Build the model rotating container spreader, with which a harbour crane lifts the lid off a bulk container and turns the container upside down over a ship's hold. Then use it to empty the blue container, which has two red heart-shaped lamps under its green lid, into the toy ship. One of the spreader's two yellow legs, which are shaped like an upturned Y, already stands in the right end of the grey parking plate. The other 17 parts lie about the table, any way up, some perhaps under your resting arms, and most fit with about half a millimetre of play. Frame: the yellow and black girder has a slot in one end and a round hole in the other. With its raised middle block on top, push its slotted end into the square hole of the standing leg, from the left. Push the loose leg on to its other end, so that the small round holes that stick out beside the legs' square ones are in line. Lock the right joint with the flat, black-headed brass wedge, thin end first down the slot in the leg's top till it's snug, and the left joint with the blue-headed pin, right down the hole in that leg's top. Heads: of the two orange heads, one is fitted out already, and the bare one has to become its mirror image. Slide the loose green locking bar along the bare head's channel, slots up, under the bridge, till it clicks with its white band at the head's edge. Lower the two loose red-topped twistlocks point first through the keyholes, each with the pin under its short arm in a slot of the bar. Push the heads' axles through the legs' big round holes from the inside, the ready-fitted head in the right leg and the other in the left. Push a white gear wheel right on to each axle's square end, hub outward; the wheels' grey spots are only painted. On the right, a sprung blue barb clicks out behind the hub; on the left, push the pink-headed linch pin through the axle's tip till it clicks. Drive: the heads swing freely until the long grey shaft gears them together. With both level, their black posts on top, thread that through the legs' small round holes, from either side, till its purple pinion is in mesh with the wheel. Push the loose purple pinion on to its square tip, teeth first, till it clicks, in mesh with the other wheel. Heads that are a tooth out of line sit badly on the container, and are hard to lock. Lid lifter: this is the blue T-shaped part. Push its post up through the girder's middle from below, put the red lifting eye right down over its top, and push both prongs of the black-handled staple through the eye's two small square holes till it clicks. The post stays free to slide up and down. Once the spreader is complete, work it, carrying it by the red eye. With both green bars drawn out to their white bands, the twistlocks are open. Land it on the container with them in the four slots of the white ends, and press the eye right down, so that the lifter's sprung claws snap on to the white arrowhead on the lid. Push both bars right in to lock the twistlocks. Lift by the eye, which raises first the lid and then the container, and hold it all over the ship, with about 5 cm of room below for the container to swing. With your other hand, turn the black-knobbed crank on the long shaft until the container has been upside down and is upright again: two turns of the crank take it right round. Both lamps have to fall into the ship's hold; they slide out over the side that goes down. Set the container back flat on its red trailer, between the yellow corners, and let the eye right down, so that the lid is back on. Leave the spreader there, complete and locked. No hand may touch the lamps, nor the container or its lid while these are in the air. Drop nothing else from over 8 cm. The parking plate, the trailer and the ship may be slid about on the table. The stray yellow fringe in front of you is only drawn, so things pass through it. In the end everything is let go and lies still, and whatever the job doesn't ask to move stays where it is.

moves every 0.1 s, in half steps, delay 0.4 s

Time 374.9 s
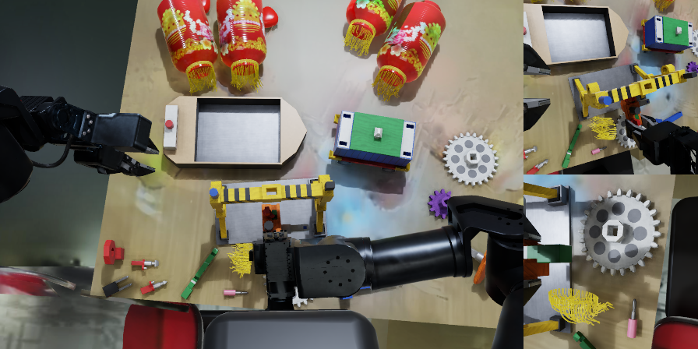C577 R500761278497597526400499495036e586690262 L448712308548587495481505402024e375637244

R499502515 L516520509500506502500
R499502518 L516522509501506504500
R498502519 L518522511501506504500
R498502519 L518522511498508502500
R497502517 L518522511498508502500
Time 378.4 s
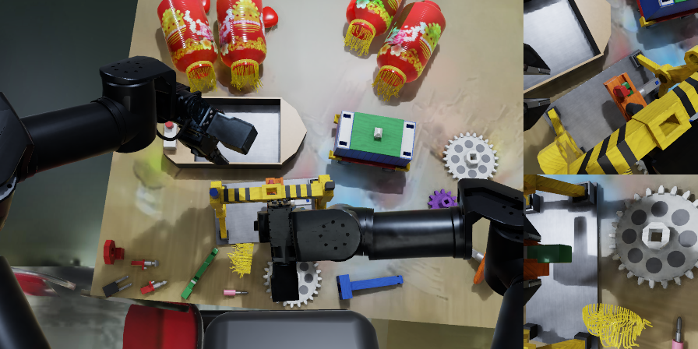C577 R502765292498596527400499494036e585686266 L478750322533593484451502413024e411650279

L515522503
L513520502
L511518502500502500500
L511516504
L509512502
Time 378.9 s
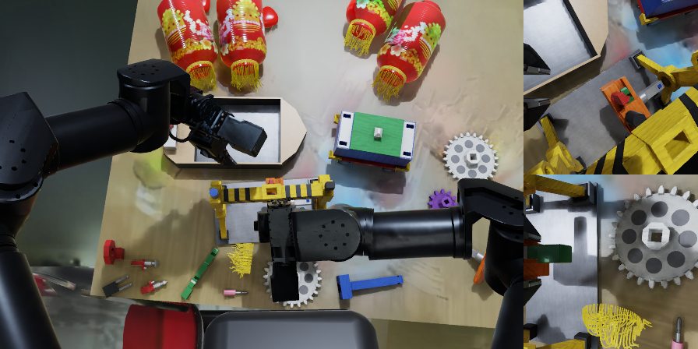C577 R502765292498596527400499494036e585686266 L481756323532593483450502414024e416654281

L506510501
L506510501
L509510502
L507510503
L506508501
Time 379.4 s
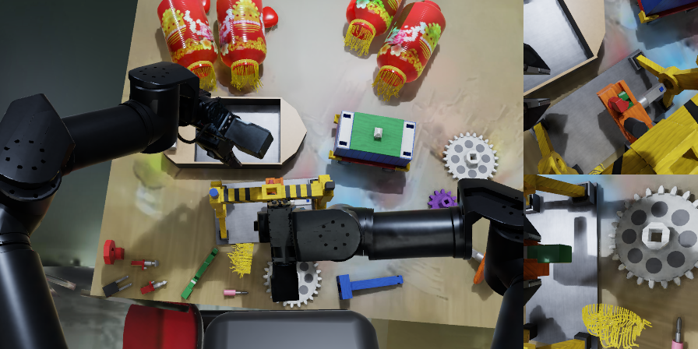C577 R502765292498596527400499494036e585686266 L484760323531593483449501414024e420657282

L506508501500502500500
L506508501
L504508501
L502506502
L504504501
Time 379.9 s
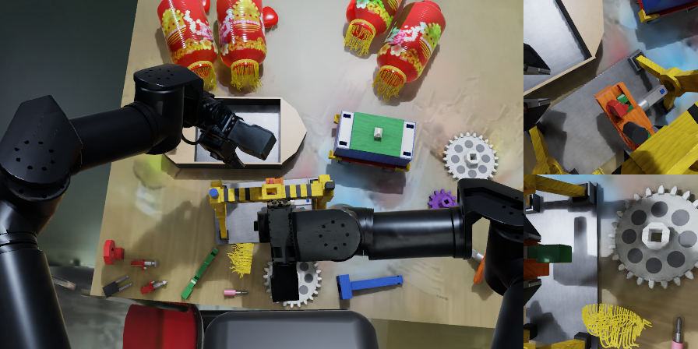C577 R502765292498596527400499494036e585686266 L485762323531593483449501414024e422659282

L504504501
L504506501
L502506502
L504504499
L504504501
